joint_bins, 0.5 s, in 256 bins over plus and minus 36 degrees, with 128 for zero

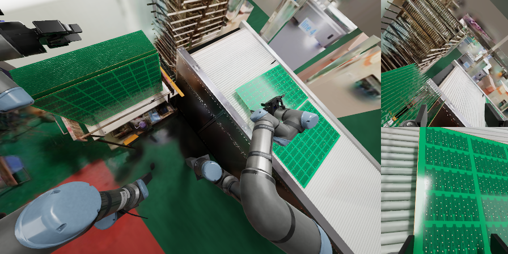R joints -144 -85 -114 -44 114 -66, 295 -751 52, 57 -9 -82, 21 -94 26, 88. L joints -75 -103 -80 -48 18 3, 700 94 321, 44 -86 -24, -53 -47 71, 70. Camera 182 -100 674, 18 -23 -96, -32 -93 16

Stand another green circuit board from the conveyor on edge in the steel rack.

140 145 110 164 105 123 254 122 117 123 219 142 20 204
